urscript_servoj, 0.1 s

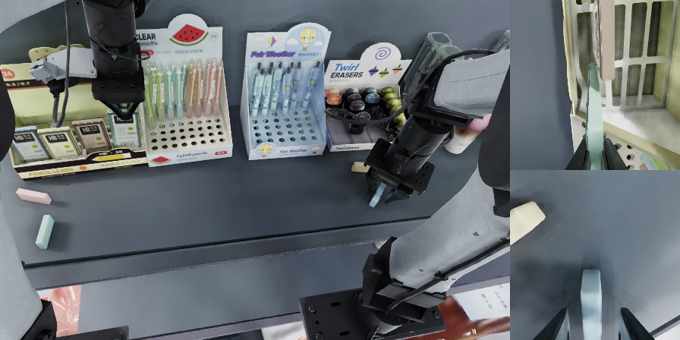R joints -25 87 43 -47 -1 18, 201 -320 12, -1 2 -100, -68 -73 -1, 31. L joints -22 110 96 -77 -6 -114, 340 113 123, 2 11 -99, 100 4 2, 9. Camera -91 15 554, 55 -17 -82, -18 -98 9
servoj([-0.4383, 1.5263, 0.7493, -0.8128, -0.0151, 0.3125]) # right
rq_move(176) # right
servoj([-0.3816, 1.9269, 1.6734, -1.3405, -0.1034, -1.9892]) # left
rq_move(232) # left

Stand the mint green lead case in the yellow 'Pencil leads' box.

servoj([-0.3327, 1.8820, 1.5627, -1.2480, -0.0465, -1.9311]) # left
rq_move(255) # left
